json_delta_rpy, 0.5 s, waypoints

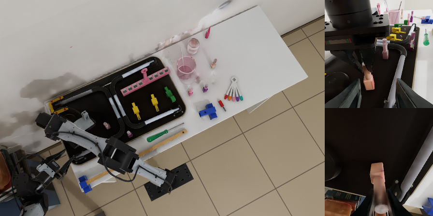R 340 15 91, -1 0 -100, -94 -33 1, 16. L 282 75 125, 41 -89 -18, -91 -40 -10, 44. Camera 15 -224 1249, 23 -12 -97, -45 -89 0

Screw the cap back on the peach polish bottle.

{"right": {"position": {"x": -2.4, "y": -2.5, "z": -4.8}, "rotation": {"roll": -0.9, "pitch": 0.9, "yaw": -0.5}, "grip": 0.10}, "left": {"position": {"x": 0.0, "y": 0.0, "z": -0.1}, "rotation": {"roll": 0.0, "pitch": 0.0, "yaw": 0.1}, "grip": 0.45}}
